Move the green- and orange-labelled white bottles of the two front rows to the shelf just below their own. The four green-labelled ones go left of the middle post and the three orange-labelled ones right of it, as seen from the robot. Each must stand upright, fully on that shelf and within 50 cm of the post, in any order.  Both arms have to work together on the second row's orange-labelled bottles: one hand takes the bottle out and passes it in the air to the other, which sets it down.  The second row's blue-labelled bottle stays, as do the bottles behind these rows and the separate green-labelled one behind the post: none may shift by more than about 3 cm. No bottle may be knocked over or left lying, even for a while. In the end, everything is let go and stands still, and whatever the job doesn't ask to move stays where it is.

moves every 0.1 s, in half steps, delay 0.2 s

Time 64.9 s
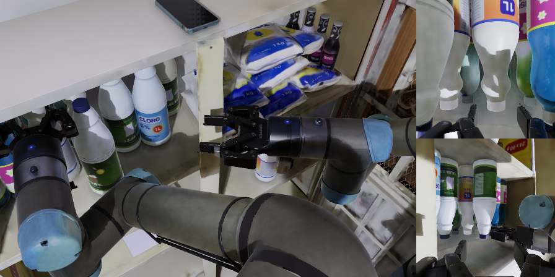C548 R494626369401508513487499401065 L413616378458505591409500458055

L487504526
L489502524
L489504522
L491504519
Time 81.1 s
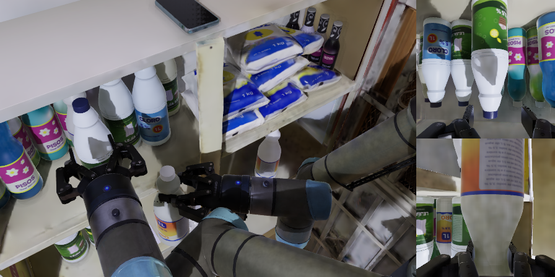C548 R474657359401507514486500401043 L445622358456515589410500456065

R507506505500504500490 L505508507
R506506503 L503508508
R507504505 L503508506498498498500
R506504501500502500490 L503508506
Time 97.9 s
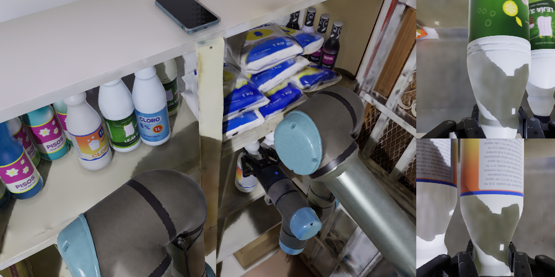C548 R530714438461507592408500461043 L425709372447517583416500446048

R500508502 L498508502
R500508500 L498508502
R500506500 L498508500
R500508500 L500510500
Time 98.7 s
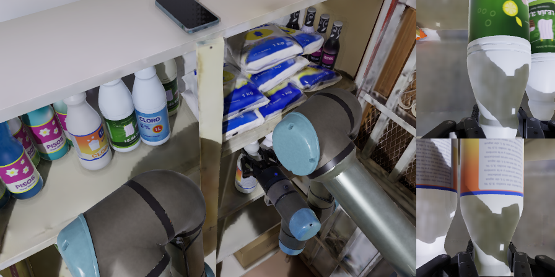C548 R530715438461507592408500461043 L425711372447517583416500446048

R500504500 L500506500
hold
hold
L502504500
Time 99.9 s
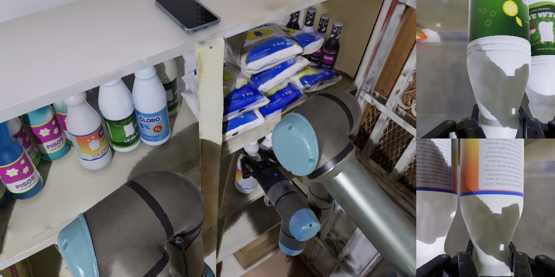C548 R530716438461507592408500461043 L425712372447517583416500446048

R498500498500498500519 L500500500500500500511
R504500487500500500508 L507500489
R509502477 L511500480
R514502468 L518500471
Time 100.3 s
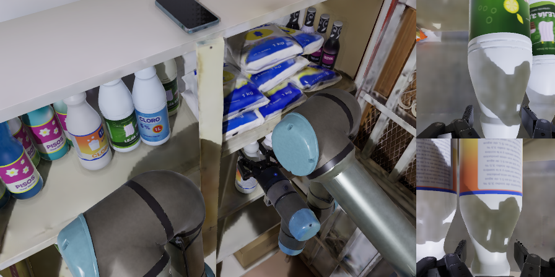C548 R530716438462507592408500462065 L425711372447517583416500446066

R512502468 L516500472
R512502470 L518502471
R508498469 L517500474
R508494471 L519496473
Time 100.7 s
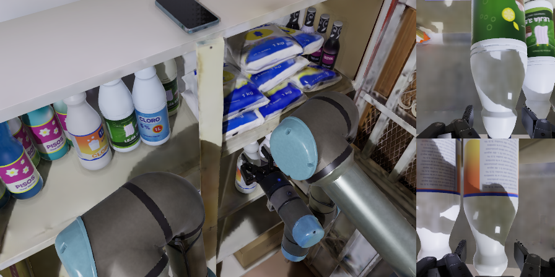C548 R532716433462507592408500462065 L428711367447517583416500446066

R502486471 L517488476
R500480474 L515480478
R495476476 L514474482
R495474478 L514474484
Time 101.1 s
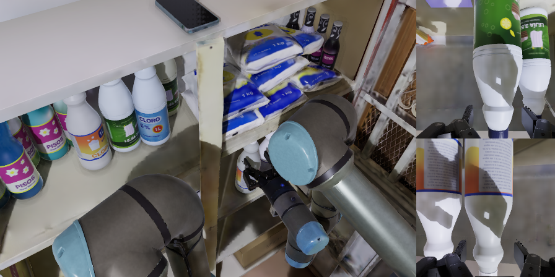C548 R533714428462507592408500462065 L431710363447517583416500446066

R493472481 L514472484500500500490
R493472481500498500500 L512472486500500500490
R493474481 L512470486500500500491
R493474481500496500500 L512472486
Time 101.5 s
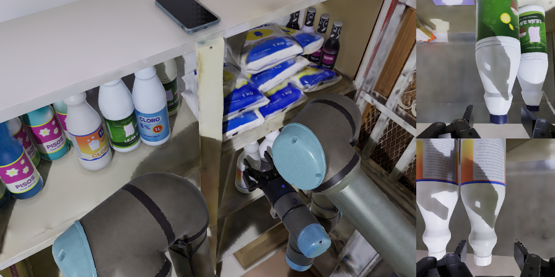C548 R532709424462507592408500462065 L434705360447517583416500446055

R493474479 L512472484
R493472479 L512472484
R493472479500496500500 L512472486
R495474480 L512474486
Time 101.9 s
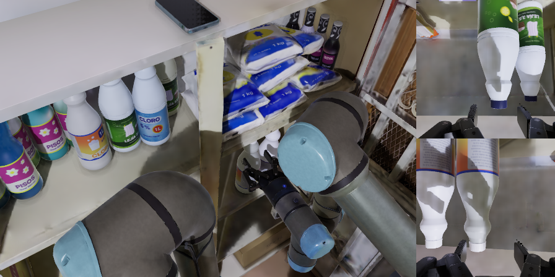C548 R531705420460507592408500460065 L436700358447517583416500446055

R496474482500494500500 L513474488500500502500
R494472483500494500500 L511472490
R493472481500492500500 L511468490502500502500
R493472481500492500500 L511468490
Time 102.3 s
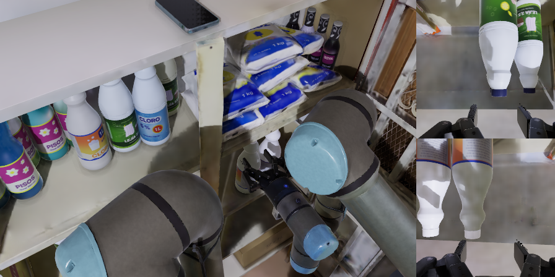C548 R530700417458507590410500457065 L438695355447517583416500446055

R493474481500492500500 L511470490502500502500
R494472483500492500500 L511470494502500502500
R492472483500490500500 L510468497505500503500
R494470483500488500500 L510466499
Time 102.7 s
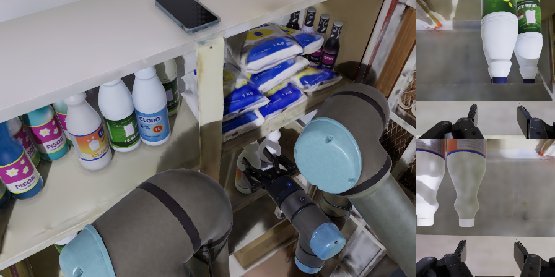C548 R529695414454507588411500454065 L440690354447516583416500446055

R494472485500488500500 L508468499
R496472484500488500500 L506468501502500502500
R494470485500486500500 L505468503505500503500
R494470485500484500500 L505466505
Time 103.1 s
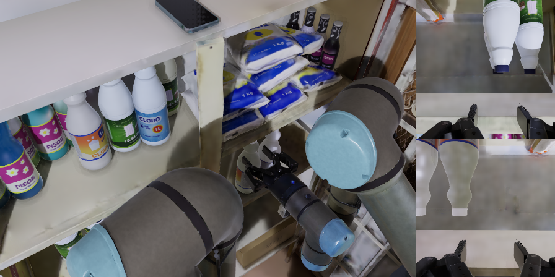C548 R528690411448507585415500447065 L441684354447513584416500446055

R494470487500484500500 L505466505504500501500
R494472487500484500500 L505468505504500501500
R494470487500484498500 L503470508
R494470485500484498500 L501468508
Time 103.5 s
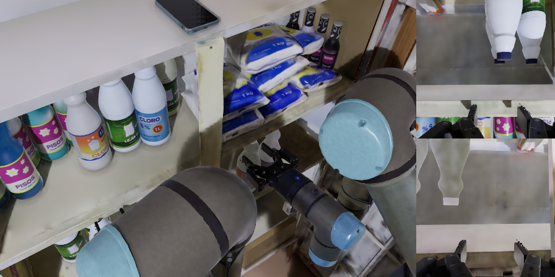C548 R527684408439507579421500439065 L442678355446510584416500446055

R494470485500486500500 L499466508502500502500
R494470485500486500500 L499468508
R494470487500486500500 L501468510
R494470487500486500500 L501468510502502502500
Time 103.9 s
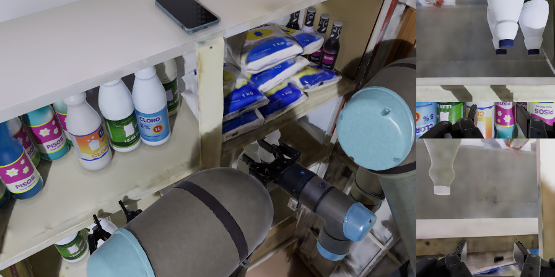C548 R526680406432507573427500432065 L442673356446508584416500446055

R494472487500486500500 L499468510
R492472487500486500500 L498470512
R492470487500486500500 L498466512
R492470485500488500500 L498466512
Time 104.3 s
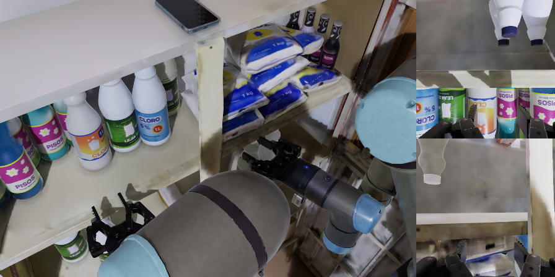C548 R524674403426507567433500426065 L442668358447507585415500447055

R494470485500488500500 L497466510
R494472485500488500500 L498468512502502502500
R494472487500488500500 L498468512
R492472487500488500500 L498470512
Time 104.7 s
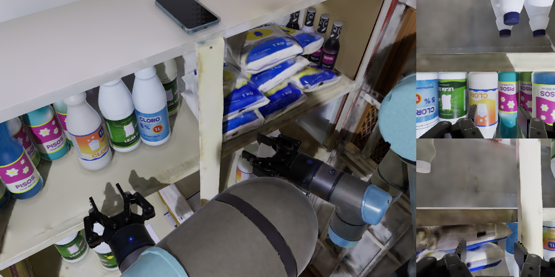C548 R523669401421507561439500421065 L442662360447507585415500447055

R492470487500488500500 L496468513
R492470487500488500500 L496468513
R492470487500490500500 L496466515
R492472487500490500500 L496468513
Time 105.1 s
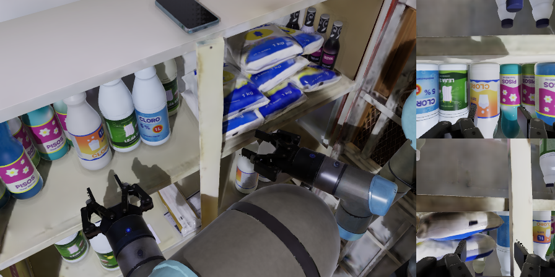C548 R521663398416507553446500416065 L441656363448506585415500448055

R492472487500490500500 L496468513500502500500
R492470487500488500500 L496468513
R492470487500490500500 L496468513
R492470487502490500500 L496468513
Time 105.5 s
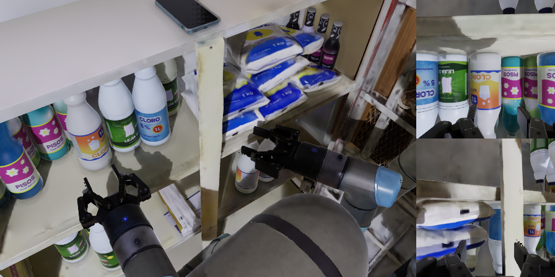C548 R520658395412507548452499412065 L441650365449506586414500448055

R492470487502492500500 L496470513
R490470487500490500500 L496468515500502500500
R490470487500490500500 L496468515
R490470487500490500500 L496466515
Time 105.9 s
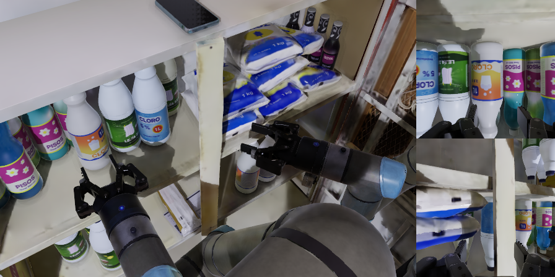C548 R518653393410507542457500410065 L440645367449506586414500449055

R492470487500490500500 L496468513
R492470487500490500500 L496468513
R492470489500492500500 L496470513502502502500
R492470487500492500500 L496468513
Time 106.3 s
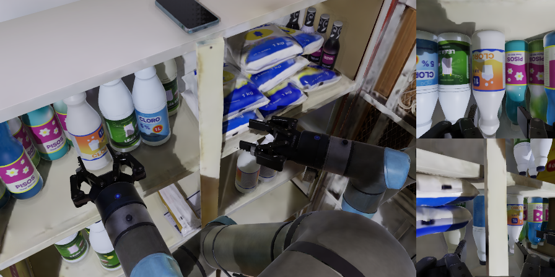C548 R517648390407507536464499407065 L439640370449506586414500449055

R490470487500492500500 L496470513
R490470485500490500500 L496470513
R490470487502490500500 L496468513
R492470487500490500500 L496466513500502500500
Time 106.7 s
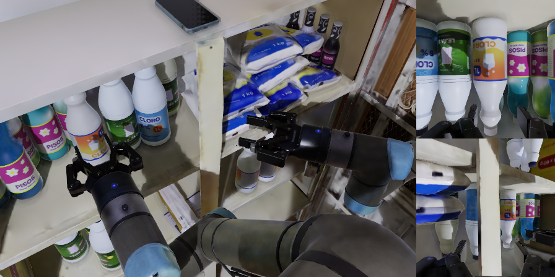C548 R515643388406507532468499405065 L439635372450505587413500450055

R492470487500490500500 L496466513
R492470487500490500500 L496468515
R492470487500492502500 L496470513
R490470487500492502500 L496470513
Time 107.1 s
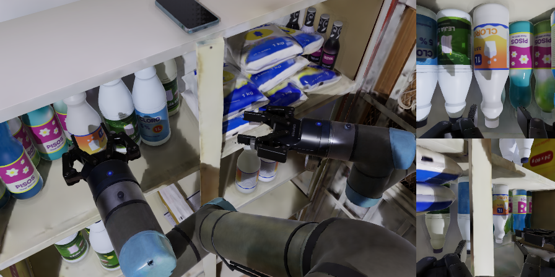C548 R514638386404508526474499403065 L438629374451505587413500451055

R490470487500492500500 L496468513
R490470485500490500500 L496466515500502500500
R492470485502490500500 L496466513
R492470485500490500500 L498468512
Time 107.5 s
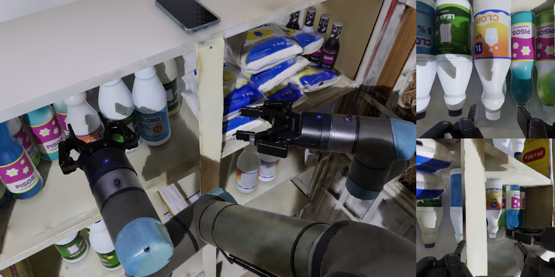C548 R512632383402507520480500402065 L437624377451505587413500451055

R492468487500490500500 L498468512
R492470487500490500500 L496468513
R495482493 L497478508
R497492496 L498490502
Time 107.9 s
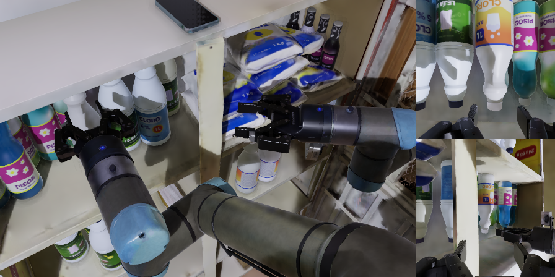C548 R511627380401507514486499401065 L437618379452506587412500452055

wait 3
L493498511
L489498520
L484500530
L484502530
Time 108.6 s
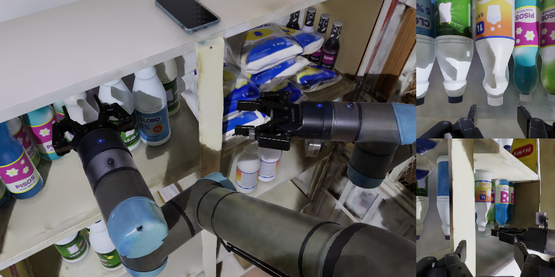C548 R510626380401507513487500401065 L436617380452505587413500452055

L482500531
L482500529500502500500
L482500531
L487502524
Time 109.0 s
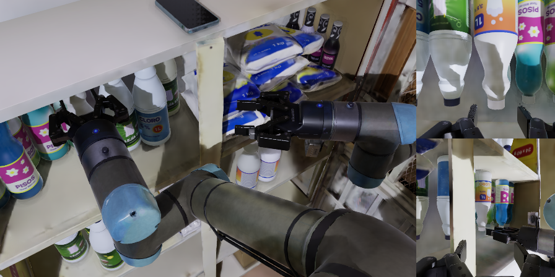C548 R510626380401507513487500401065 L433616386452505587412500452055

L487500524
L487502524
L486500528
L485502524
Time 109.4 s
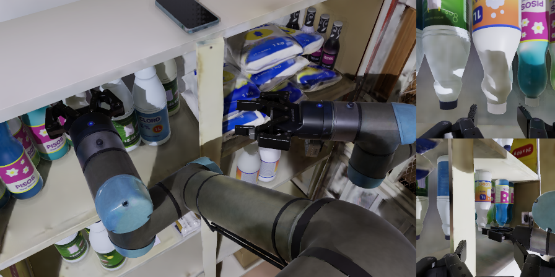C548 R510626380401507513487500401065 L430616390452505588412500452055

L487502522
L489502520
L491502519
L490502517
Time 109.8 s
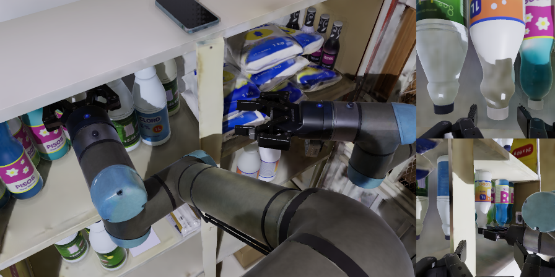C548 R510626380401507513487500401065 L428617394452505588412500452055

L492502515
L494502513
L494502513
L494502513
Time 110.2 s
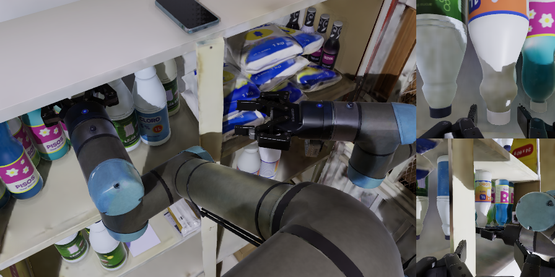C548 R510626380401507513487500401065 L427617397452505588412500452055

L493500511
L495500509
L497502505500500500460
L498502502500500500460
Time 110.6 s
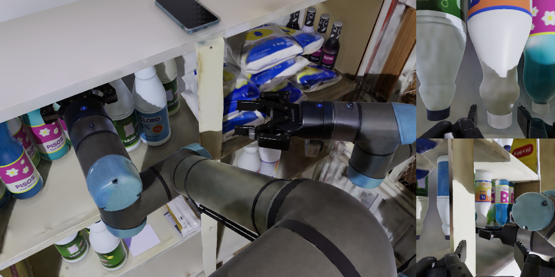C548 R510626380401507513487500401065 L426616398452505588412500452055

L500502502500500500460
L500502502498500498463
L500502502498500498469
L500502502500500500469
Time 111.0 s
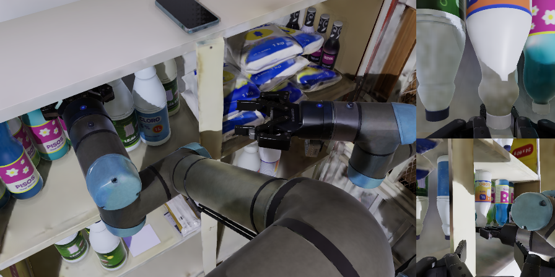C548 R510626380401507513487500401065 L426616399452505588412500452030

L500502502500500500469
hold
hold
hold
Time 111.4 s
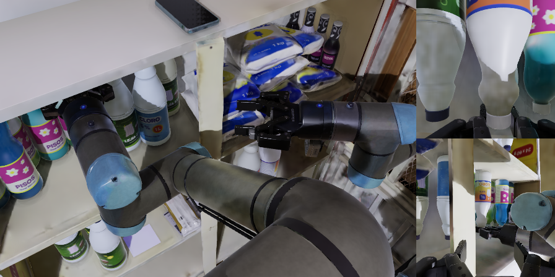C548 R510626380401507513487500401065 L426616399452506588412500452030

hold
L500490500
L500478500
L500474500
L500476498
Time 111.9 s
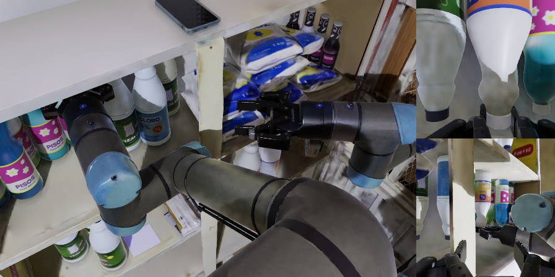C548 R510626380401507513487500401065 L425616399452507588412500452030

L502484498
L502488498
L502488498
L500490498
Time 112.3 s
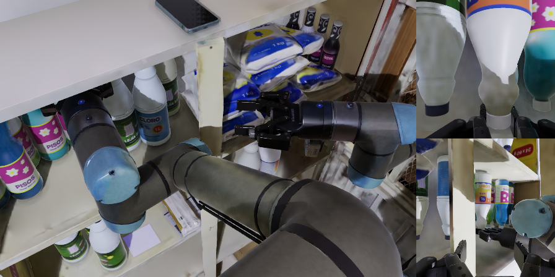C548 R510626380401507513487500401065 L425615399452507588412500452030

L500490498
L500490500
L500494500
hold
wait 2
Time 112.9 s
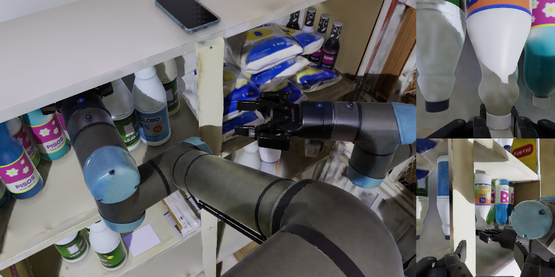C548 R510626380401507513487500401065 L425613399452506588412500452030

hold
R489500493500498500500 L507500489
R480500489500494500500 L513498480
R472500484500492500500 L518500471500502500490
R474500483500490500500 L518502471
R471500482500490500500 L516502470500504500490
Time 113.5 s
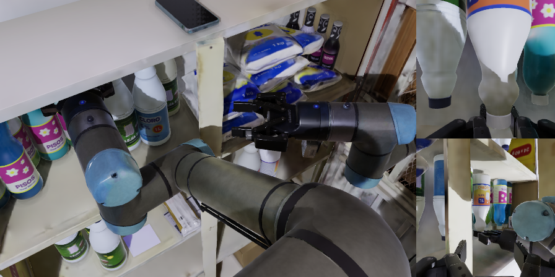C548 R507626378401507510490500401065 L427613396453506588412500452030

R473500481500490500500 L518502471
R471500482500490500500 L516502472
R474500483500492500500 L517502474500502500490
R474500483500492500500 L514502472500504500490
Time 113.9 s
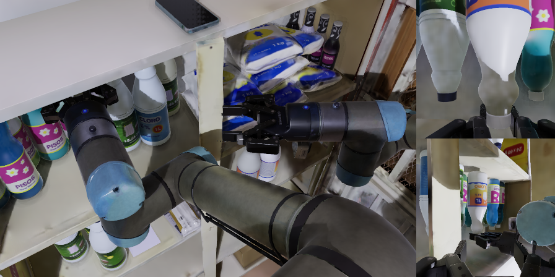C548 R503626375400507505495500400065 L430612392454505589411500454030

R474500483500492500500 L516502472500506500490
R474500483500490500500 L516504472
R472500484500490500500 L518504471500506500490
R473500481500490500500 L516504472
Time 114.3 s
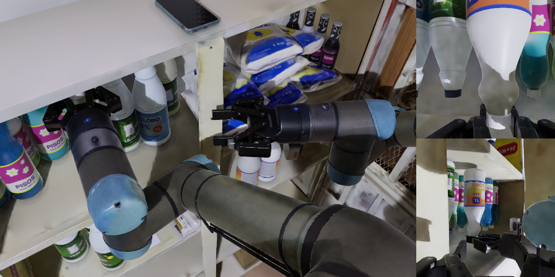C548 R498626372400507499501500400065 L433612387456505590410500456030

R471500482500490500500 L516504470498506500490
R473500481500490500500 L516504472498506500490
R474502483500490500500 L516504472498506498490
R474502483500492500500 L517506474500506498490
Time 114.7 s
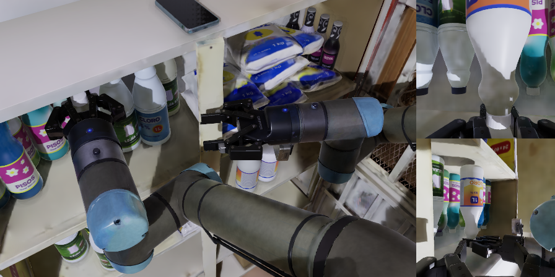C548 R492626369401507492508499400065 L436612381460505591409500459030

R474502483500492500500 L516504472
R472500484500490500500 L516506472500506500490
R474500483500490500500 L516504472500506500490
R471500482500490500500 L516504472500508500490
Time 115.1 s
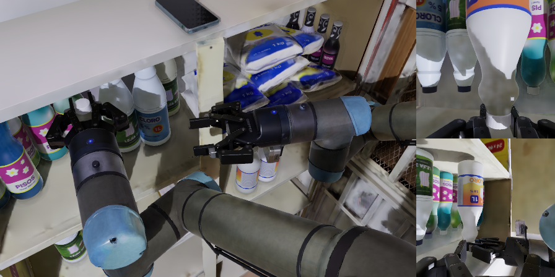C548 R488626366401507488512499401065 L439612377462505592407500462030

R473500481500492500500 L516504470
R472500484500490500500 L516504470498506500490
R476500483500490500500 L517504474
R474502483500492500500 L515504474498506500490
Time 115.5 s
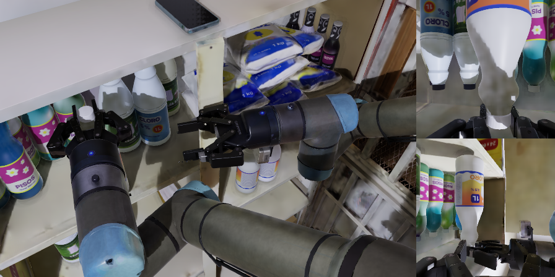C548 R483626363402507482518499402065 L442612371466505594406500466030

R474502483500494500500 L517504474500506498490
R470500486500494500500 L516506470500506498490
R472500486500492500500 L518506471500506498490
R472500486500492500500 L516506472
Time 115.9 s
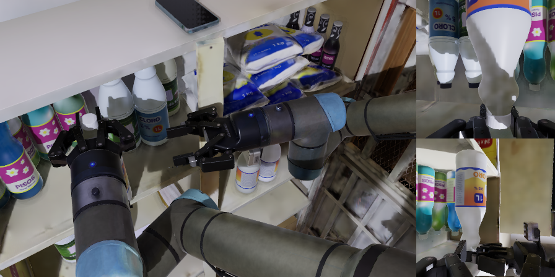C548 R478626360403507477523500403065 L445612366470505595405500470030

R474502485500494500500 L514504472498506500490
R472500488 L514504472498506500490
R470500490500498500500 L514506472500506500490
R481500493 L510504483
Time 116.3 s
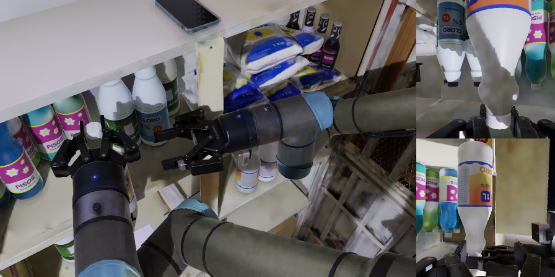C548 R473627357404507473527500404065 L448612361473505596404500473030

R481500494 L512506484500504498490
R481500494 L514504484
R479500495 L514504484
R485502496 L513504490
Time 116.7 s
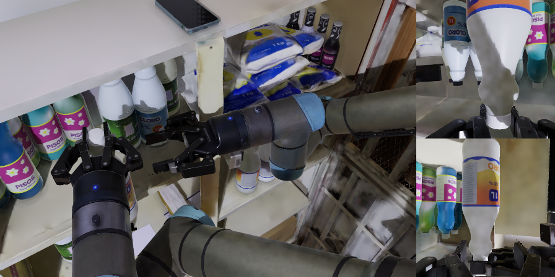C548 R469626356404507472528500404065 L450612358475505597403500475030

R487502496 L511506494500502500490
R483500496 L516506496
R483500494 L516506500
R483500496 L516506502
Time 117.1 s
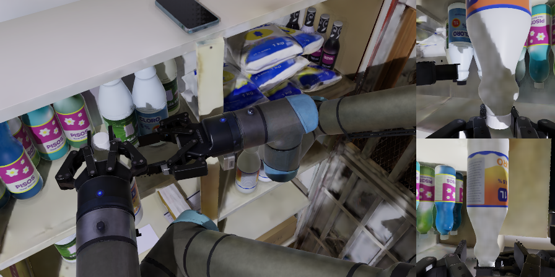C548 R466627355404507472528500404065 L452612356476505597403500476030

R485500496 L514506502
R486500498 L512504502
R488500498 L513506504
R490500497 L511506505
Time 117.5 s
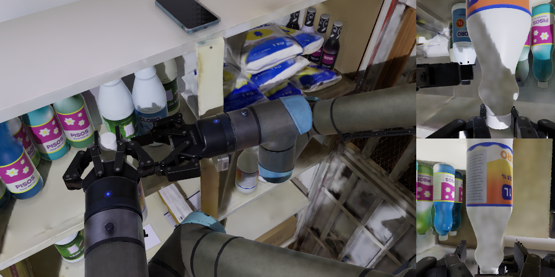C548 R464626355404507472528500404065 L455612356476504597403499476030

R492500497 L510506503
R492500497 L508504503
R492500497 L508506503
R492500499 L506506503
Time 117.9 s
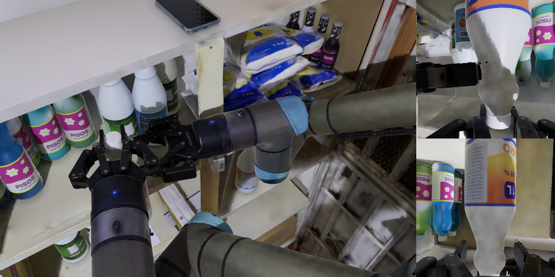C548 R462626354404507472528500404065 L457612356476504597403499476030

R494502499 L506506501
R494502499 L504504501498498498490
R494500499 L506506503
R494498499 L505506503
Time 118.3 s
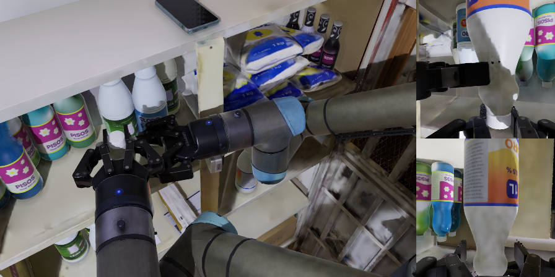C548 R460627354404507472528500404065 L458612357476505597403499476030

R494500499 L506506503
R496500499 L504504501
R494500499 L506506501
R496500499 L504506501
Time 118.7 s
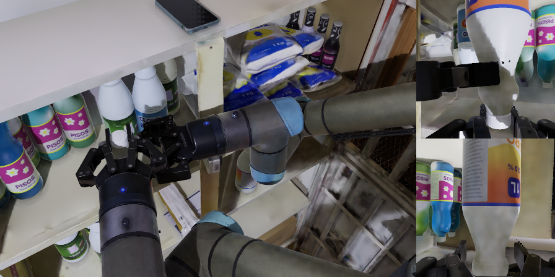C548 R459627353404507472528500404065 L460612357475505597403500475030

R494500499 L504506501
R496502499 L505504503
R494500499 L505506503
R496500499 L504506501
